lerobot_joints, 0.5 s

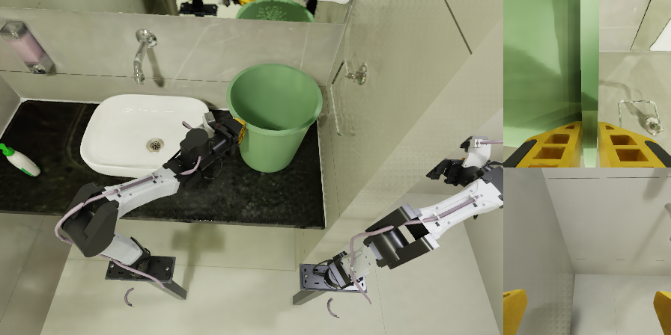R joints -63 91 94 -60 -49 -48, 279 -580 305, 84 3 -54, 3 -100 -2, 94. L joints -39 86 54 29 1 -90, 372 4 296, 77 -64 -5, 4 -3 100, 10. Camera -172 -35 995, 50 0 -87, 5 -100 2
{"right_j1.pos": -63.1, "right_j2.pos": 91.2, "right_j3.pos": 93.8, "right_j4.pos": -59.9, "right_j5.pos": -49.1, "right_j6.pos": -48.5, "right_grip.pos": 100, "left_j1.pos": -39.4, "left_j2.pos": 86.0, "left_j3.pos": 54.0, "left_j4.pos": 29.3, "left_j5.pos": 0.9, "left_j6.pos": -90.5, "left_grip.pos": 11}

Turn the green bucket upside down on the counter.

{"right_j1.pos": -63.1, "right_j2.pos": 91.2, "right_j3.pos": 93.8, "right_j4.pos": -59.9, "right_j5.pos": -49.1, "right_j6.pos": -48.5, "right_grip.pos": 100, "left_j1.pos": -39.5, "left_j2.pos": 81.1, "left_j3.pos": 58.4, "left_j4.pos": 23.0, "left_j5.pos": 0.5, "left_j6.pos": -90.7, "left_grip.pos": 0}
